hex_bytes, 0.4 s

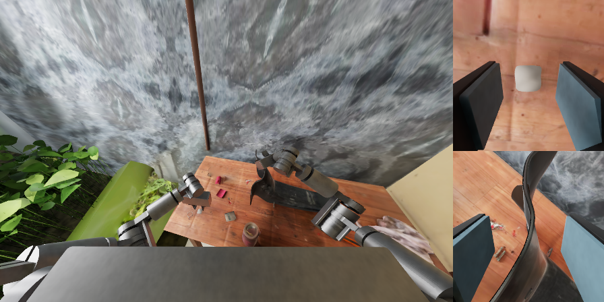R 221 530 520, -6 79 61, 90 -22 38, 49. L -158 725 346, 1 100 4, 99 -1 -14, 40. Base. Camera 765, 0 65 76, 100 0 0

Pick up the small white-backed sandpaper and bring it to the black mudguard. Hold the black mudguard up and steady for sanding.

7EA7FB8127F67F47EA6887EC7FB8DB8057F1800882800800800
